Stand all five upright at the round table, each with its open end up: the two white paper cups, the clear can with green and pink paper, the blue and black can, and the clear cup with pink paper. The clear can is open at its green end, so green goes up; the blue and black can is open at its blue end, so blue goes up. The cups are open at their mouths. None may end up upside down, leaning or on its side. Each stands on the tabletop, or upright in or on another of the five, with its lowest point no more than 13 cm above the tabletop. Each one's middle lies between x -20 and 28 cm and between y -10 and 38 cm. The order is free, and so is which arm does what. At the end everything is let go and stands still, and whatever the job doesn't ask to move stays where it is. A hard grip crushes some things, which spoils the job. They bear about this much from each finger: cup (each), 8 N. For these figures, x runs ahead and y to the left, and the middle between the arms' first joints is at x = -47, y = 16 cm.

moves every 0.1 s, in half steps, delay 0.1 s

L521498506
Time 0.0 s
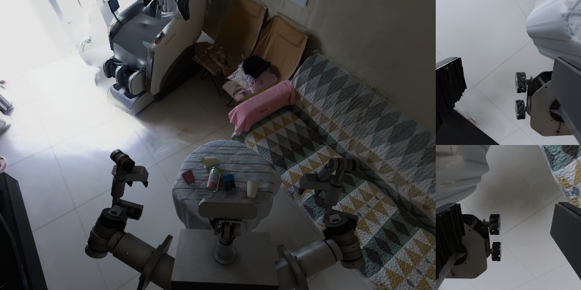C556 R620791377499600501600501496072e631774339 L401789387504600504600496494072e389774350

L538496508
L573494519497504496500
L598492527496504494500e550482534
L613492529495506493500e552478535
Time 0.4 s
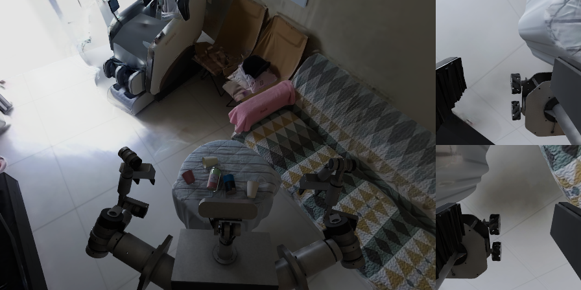C556 R620791377499600501600501496072e631774339 L413788390506600503600494494072e396772354

L613494529493508492500
L615498530492508489500
L616500531493508487500
L615502528495508488500
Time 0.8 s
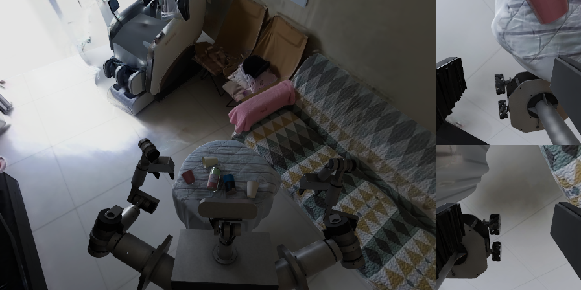C556 R620791377499600501600501496072e631774339 L438786398515599499598485489072e409768361

L615506528495506488500
L615510530492506489500
L613512529492508489500
L612522527495508488500
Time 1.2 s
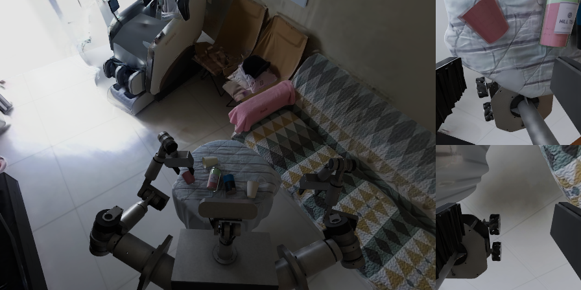C556 R620791377499600501600501496072e631774339 L464788405524597494596475486072e421763364

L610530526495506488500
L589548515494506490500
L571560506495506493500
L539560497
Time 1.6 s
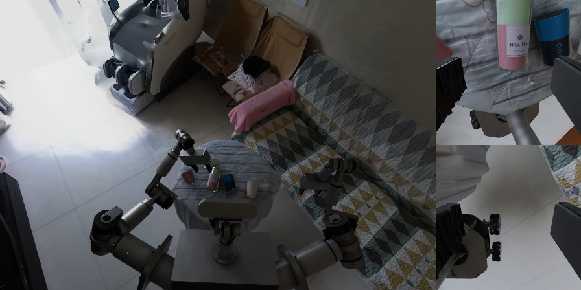C556 R620791377499600501600501496072e631774339 L486795410533594490592466482072e429759365

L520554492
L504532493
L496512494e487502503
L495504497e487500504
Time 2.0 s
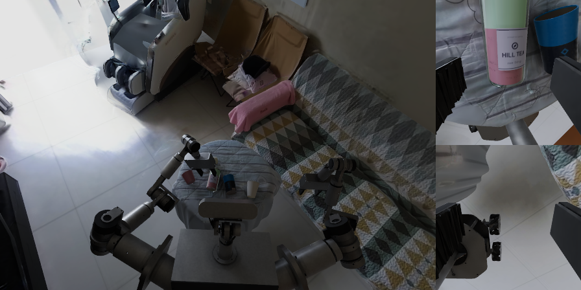C556 R620791377499600501600501496072e631774339 L491803409533594488592465481072e431760363

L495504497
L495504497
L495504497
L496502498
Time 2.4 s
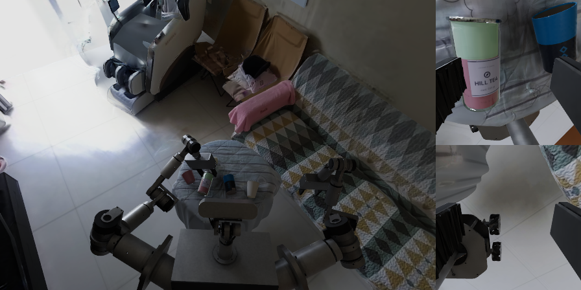C556 R620791377499600501600501496072e631774339 L491803409533594488592465480072e430760364

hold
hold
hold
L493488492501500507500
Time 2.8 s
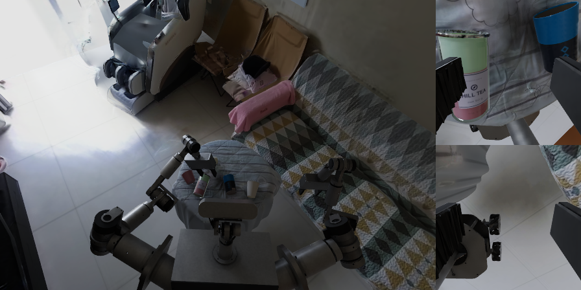C556 R620791377499600501600501496072e631774339 L491804409533594488592465480072e431759364

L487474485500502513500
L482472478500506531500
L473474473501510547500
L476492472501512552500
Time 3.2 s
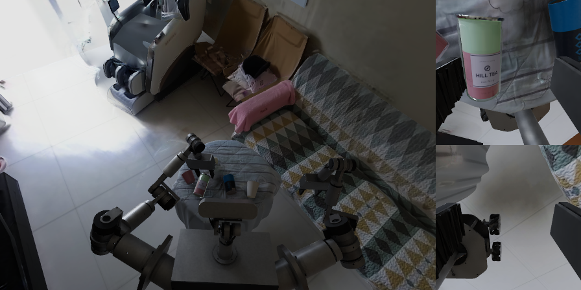C556 R620791377499600501600501496072e631774339 L486799405515598487596482479072e434756365

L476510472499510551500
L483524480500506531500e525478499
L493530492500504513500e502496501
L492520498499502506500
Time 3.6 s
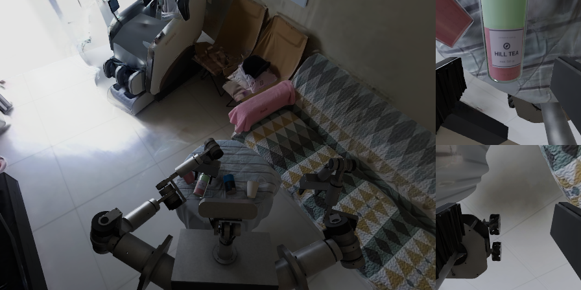C556 R620791377499600501600501496072e631774339 L483802400486598487596510472072e443749365

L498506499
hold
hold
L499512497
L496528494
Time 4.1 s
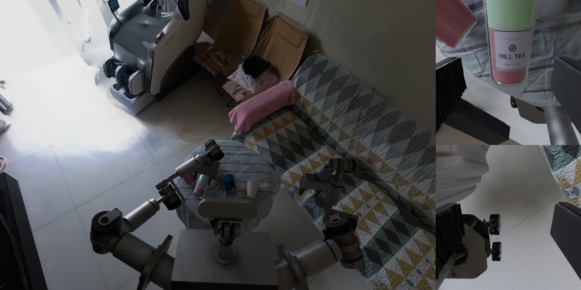C556 R620791377499600501600501496072e631774339 L482804400484598486595512473072e443749365

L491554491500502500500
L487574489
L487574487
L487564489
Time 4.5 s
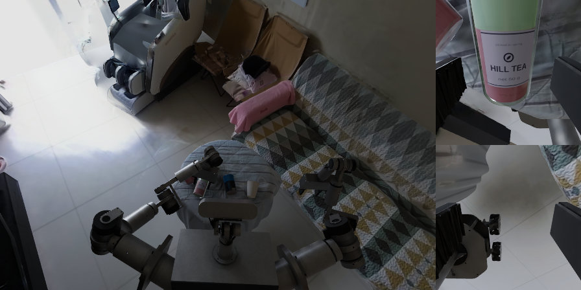C556 R620791377499600501600501496072e631774339 L481816398485598487595511471072e440755362

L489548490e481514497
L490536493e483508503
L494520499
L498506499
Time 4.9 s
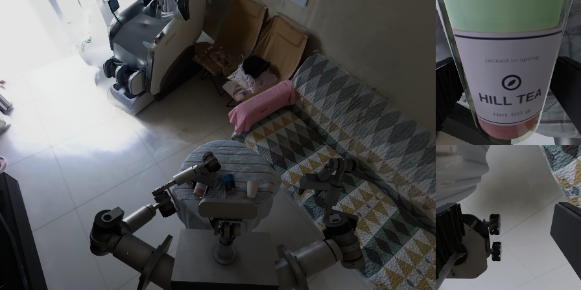C556 R620791377499600501600501496072e631774339 L479825397484598487595511471072e437758361

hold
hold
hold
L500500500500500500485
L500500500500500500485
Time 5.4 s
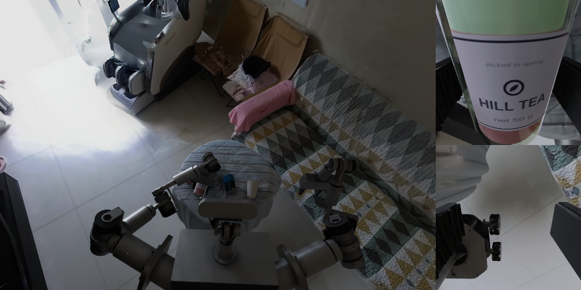C556 R620791377499600501600501496072e631774339 L479826397484598487595511471067e437758361

L500500500500500500495
L500500500500500500495
L502480496499502497495
L504460496498506495505
L517454488496526467500e441516511
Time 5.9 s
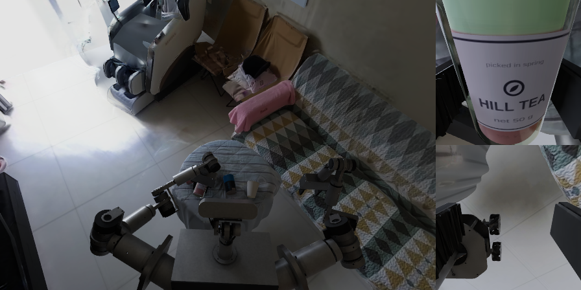C556 R620791377499600501600501496072e631774339 L479823396485598486595511470062e435759361

L529456478494544441500e406538505
L525470472498550432500
L531478469505552427500
L531486464512550426500
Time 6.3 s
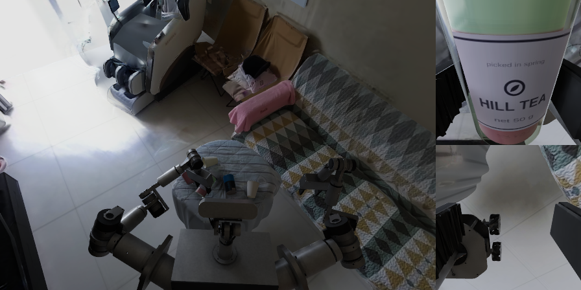C556 R620791377499600501600501496072e631774339 L485815392517597484580477445062e421765361

L529490463519546427500
L529492463526542426500
L529492463530538426500
L528496462538532428500
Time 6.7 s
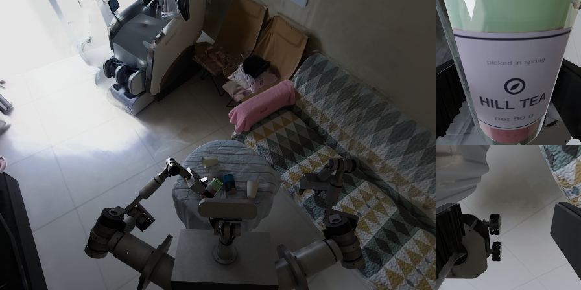C556 R620791377499600501600501496072e631774339 L494811384566573483525456414062e402778345

L529496463543526427500
L528500462542520434500
L528500467540512437500
L525500472529506454500
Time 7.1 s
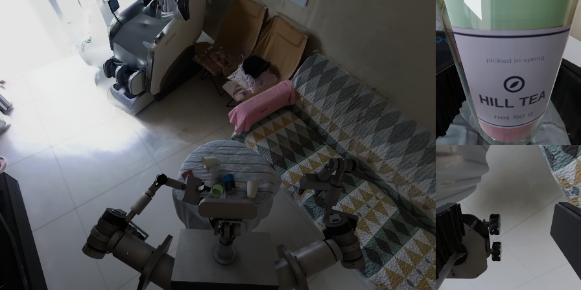C556 R620791377499600501600501496072e631774339 L501810377592535485490486402062e396786327

L520500479520502470500
L512498490510500485500
hold
hold
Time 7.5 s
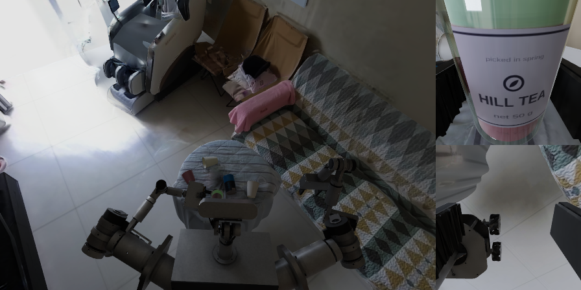C556 R620791377499600501600501496072e631774339 L504810373597519487487500401062e399788320

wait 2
L500520500
L500542500
L500546500
L500544500
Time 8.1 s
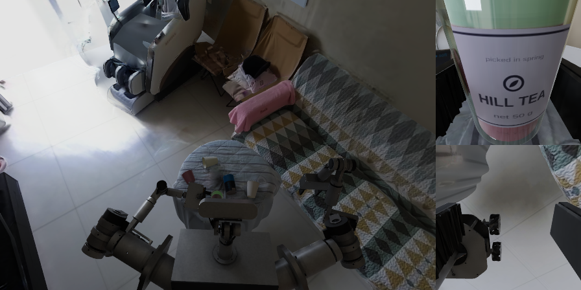C556 R620791377499600501600501496072e631774339 L504815374597519487487500401062e400788320

L500536500
L500526500
L500514500
L500504500
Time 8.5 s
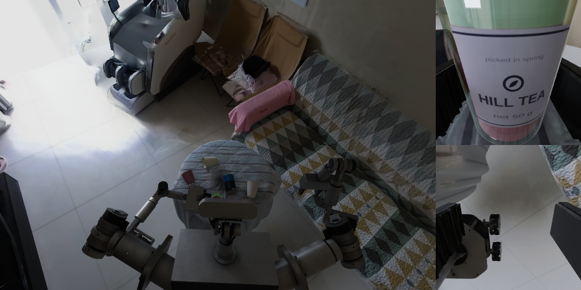C556 R620791377499600501600501496072e631774339 L504821374598518487487500401062e402788321

hold
hold
L500502500500500500514
L500502500500500500510
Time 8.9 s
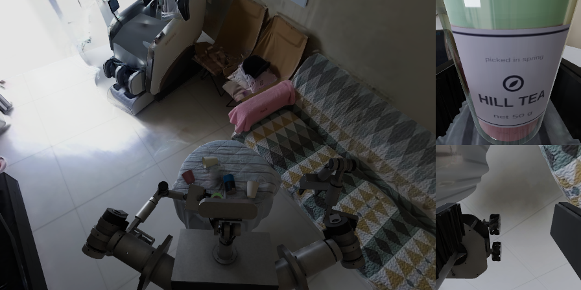C556 R620791377499600501600501496072e631774339 L504821374598518487487500401065e402788321

L481494502
L464488505
L437468513
L419450520
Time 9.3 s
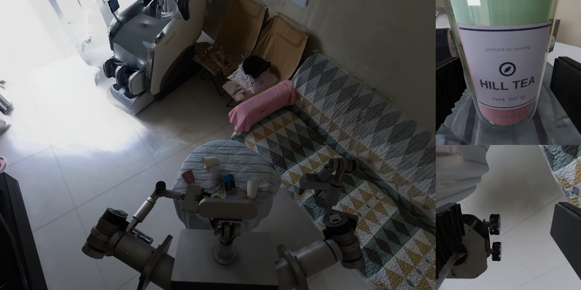C556 R620791377499600501600501496072e631774339 L501821374597519487487500401072e400788321

L420442534475494519500
L427440544449490535500
L437448551442484540500
L443458556439478546500
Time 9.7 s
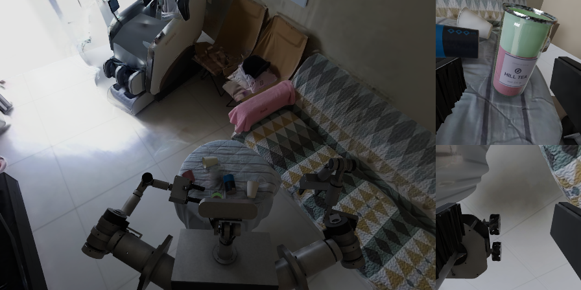C556 R620791377499600501600501496072e631774339 L483808382594531486495472404072e387784327

L446464558436472548500
L448468564435466550500
L449470566437458554500
L448470568439452555500
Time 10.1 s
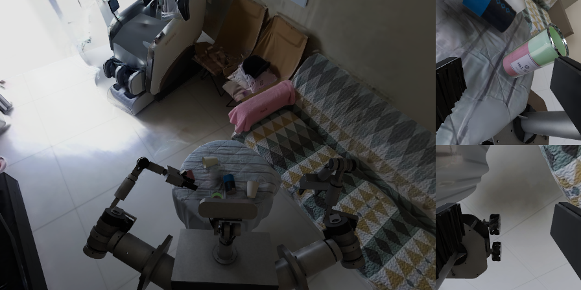C556 R620791377499600501600501496072e631774339 L471801394581556484533433433072e380774343

L451474567444446555500
L454476566447440556500
L456482561454434556500
L460488558459430556500
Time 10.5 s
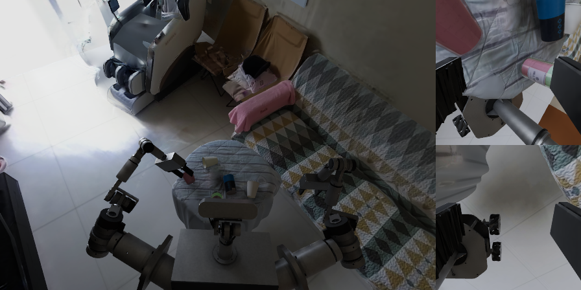C556 R620791377499600501600501496072e631774339 L460797406559580485579440490072e384762361

L474512543465434552500e557466546
L489530530472436547500e563482531
L508542511486464524500
L516546499497494505500
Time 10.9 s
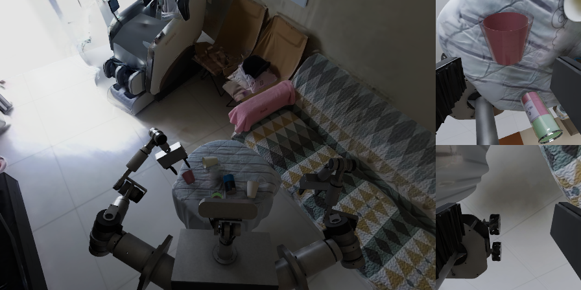C556 R620791377499600501600501496072e631774339 L455801415535593486587474542072e393755369

L508530493
L502508496
hold
hold
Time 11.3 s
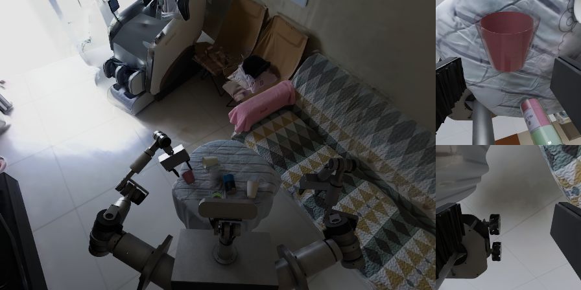C556 R620791377499600501600501496072e631774339 L457806414534593485587476543072e395757368

L505514498
L508528497
L513548493
L521564490
L521562488
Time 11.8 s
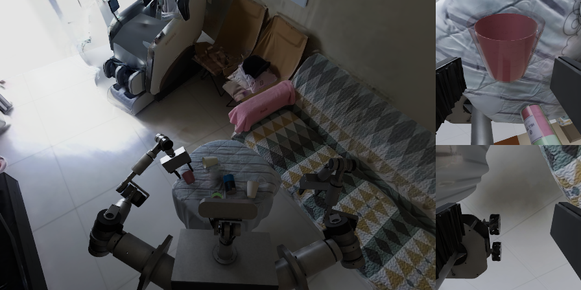C556 R620791377499600501600501496072e631774339 L458811414534593486587475543072e396758367

L517554488
L513542491
L511532492
L506516496
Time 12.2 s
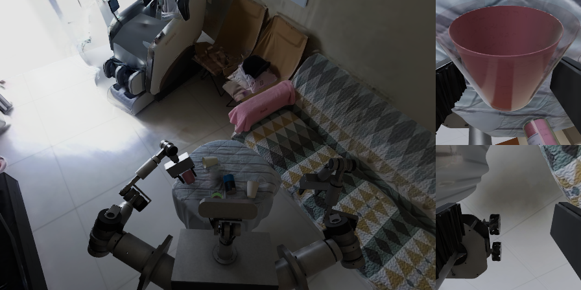C556 R620791377499600501600501496072e631774339 L462823412534593486587475543072e399762364

L501506498
hold
hold
L500500500500500500492
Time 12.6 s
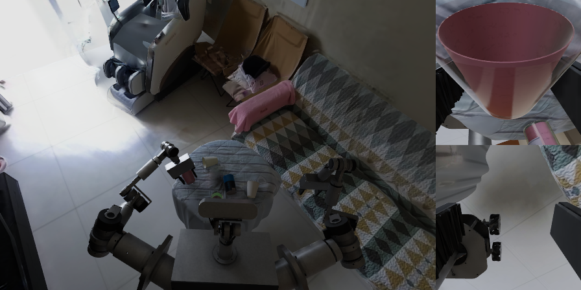C556 R620791377499600501600501496072e631774339 L463824412533593486587476543072e399763364

L500500500500500500492
hold
hold
L500478500503502499500
L502456501506506496500
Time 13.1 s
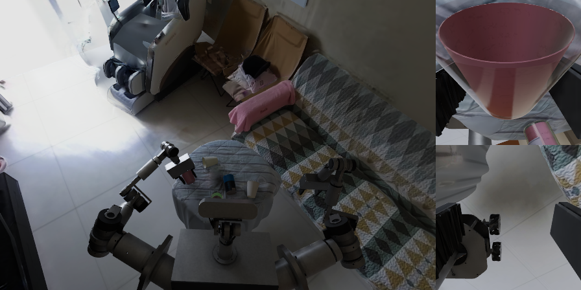C556 R620791377499600501600501496072e631774339 L463824412533593486587475543067e398763363

L512450504537530480500
L517450506564552465500
L513470497576558469500
L513484500583556472500
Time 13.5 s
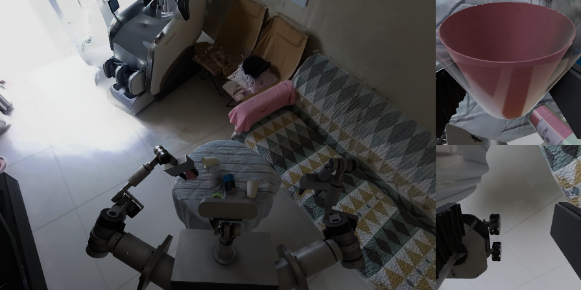C556 R620791377499600501600501496072e631774339 L467813413548587506587452505066e388767356

L515492496588552481500
L513496497590544489500e444538385
L514500494593538497500e462536383
L514504494596532501500
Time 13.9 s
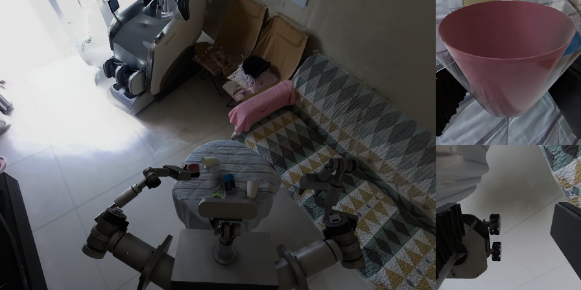C556 R620791377499600501600501496072e631774339 L470809415566564539571462441066e373775335

L512508490572522504500
L506512492548512506500
L505504498525506504500
L502504496
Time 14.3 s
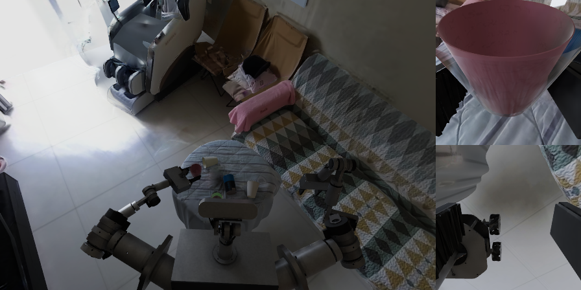C556 R620791377499600501600501496072e631774339 L473809415572542555561499421066e370778320

hold
hold
hold
L500516500
L500532500
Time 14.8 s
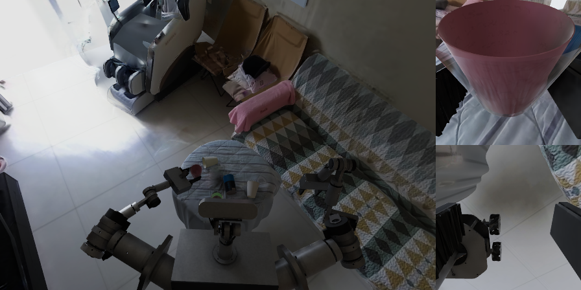C556 R620791377499600501600501496072e631774339 L473809415572542555561500420066e370778320

L500556500
L500570500
L501558498
L501540498
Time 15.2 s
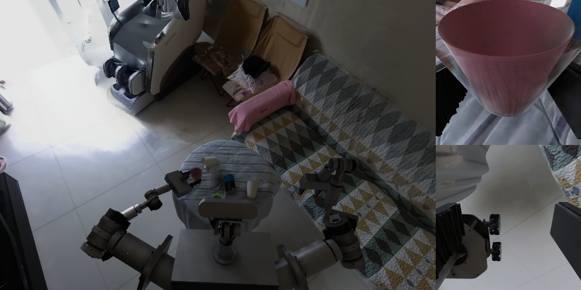C556 R620791377499600501600501496072e631774339 L473821415572542555561500421066e371779319

L500528500
L500524500
L500512500
hold
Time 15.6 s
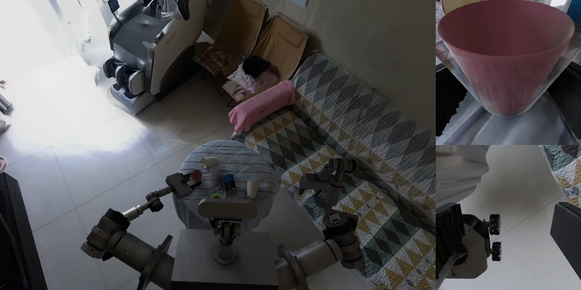C556 R620791377499600501600501496072e631774339 L473827415572542555561500421066e372779320

hold
hold
L500500500500500500506
L500500500500500500506
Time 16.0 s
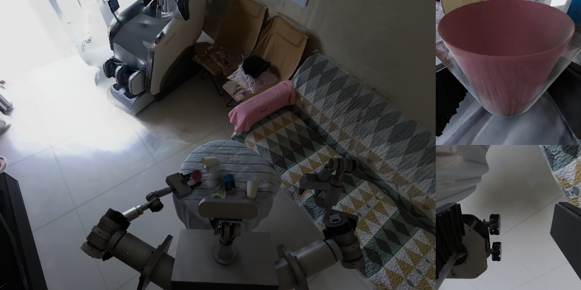C556 R620791377499600501600501496072e631774339 L473827415572542555561500421066e372779320

L486490488
L471482477
L455458469498498499500
L446436464495498497500
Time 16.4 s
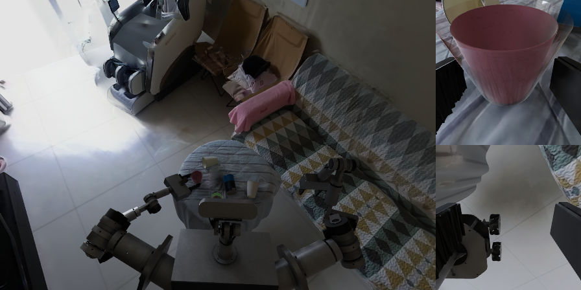C556 R620791377499600501600501496072e631774339 L470824411572542555561499420072e369778317

L466430488462480486500
L490434511434464476500
L519434534425452467500
L527448545419446466500
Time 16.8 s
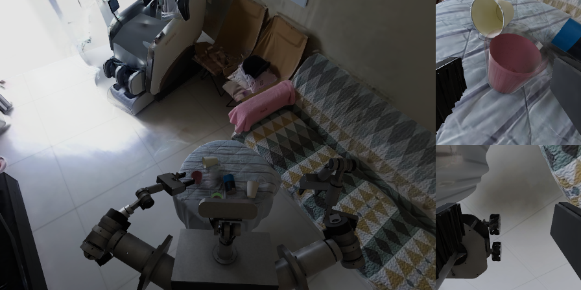C556 R620791377499600501600501496072e631774339 L464812410568553551572466440072e370779315

L538454550422440468500
L539458555423436471500
L541464552426432474500
L540466554429428476500e634482589
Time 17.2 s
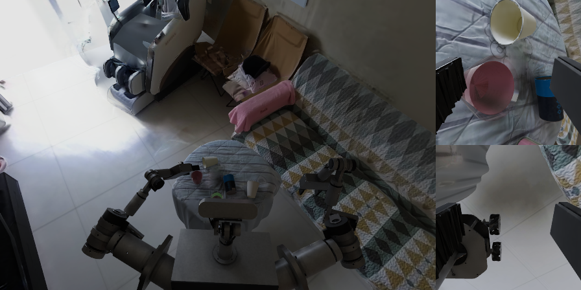C556 R620791377499600501600501496072e631774339 L470805419558569544573432510072e394784330

L541470552431424477500e629468582
L542474550432422480500
L539480546436418484500
L538482546440416486500
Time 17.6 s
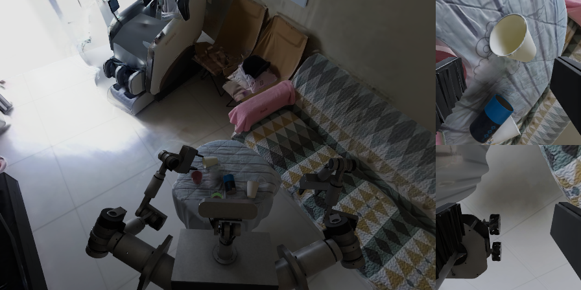C556 R620791377499600501600501496072e631774339 L477801429546582534534448578072e419777347

L536494540445414490500
L533506537447414494500
L530522526469446496500e530454535
L524534519487478498500e502480519
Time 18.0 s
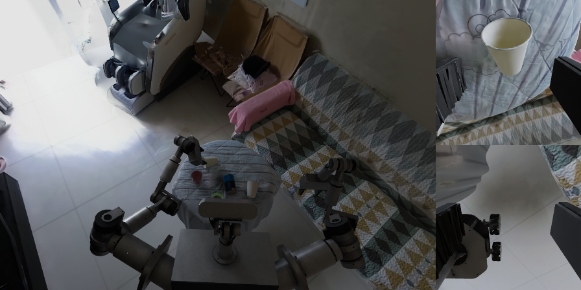C556 R620791377499600501600501496072e631774339 L484802437534591524476484596072e435764358

L508526506495492502500
L502504501
hold
hold
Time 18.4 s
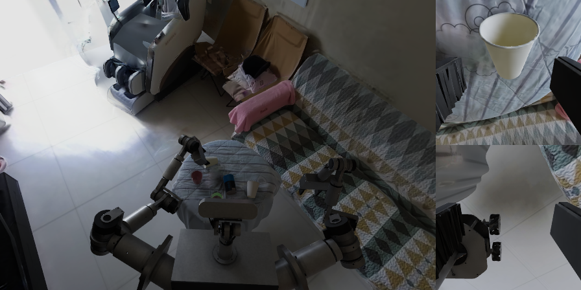C556 R620791377499600501600501496072e631774339 L486806438533592522469488594072e435762360

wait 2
L503514504
L504526509501500498500
L513548513
L520564514501502498500
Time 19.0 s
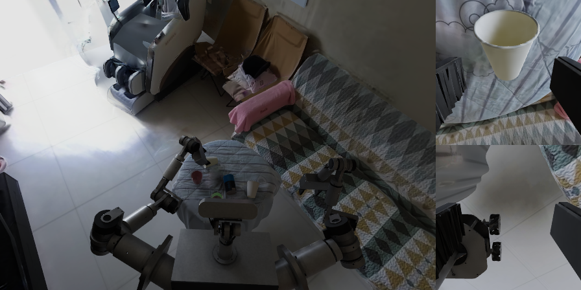C556 R620791377499600501600501496072e631774339 L487810440533591523469487594072e435762360

L519560512
L518552509e496488512
L514540507e496486513
L507532508
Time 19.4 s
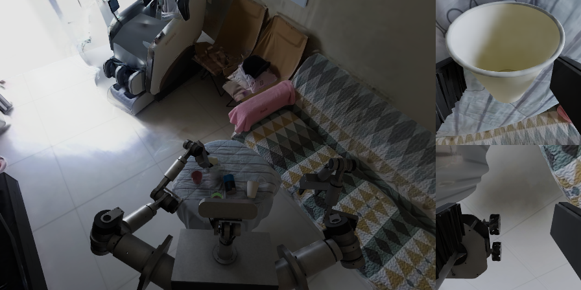C556 R620791377499600501600501496072e631774339 L491822442534591523470487595072e435761361

L502516505
hold
hold
hold
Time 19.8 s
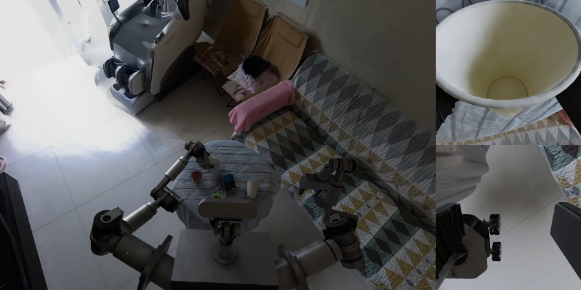C556 R620791377499600501600501496072e631774339 L492825443534591523470487594072e435760362

hold
L500500500498500499490
L500500500498500499490
hold
L500500500
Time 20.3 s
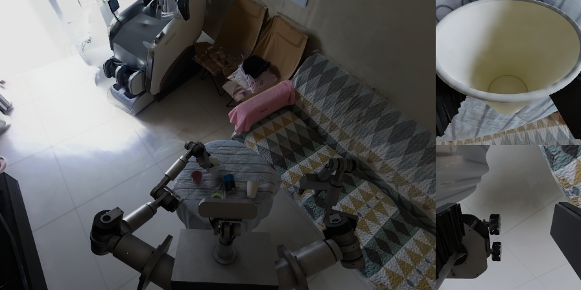C556 R620791377499600501600501496072e631774339 L492824443534591523470488594064e435760362

L502480501502502501500
L502460501505506503500
L503454508527538509500
L503456513548570515500e460530487
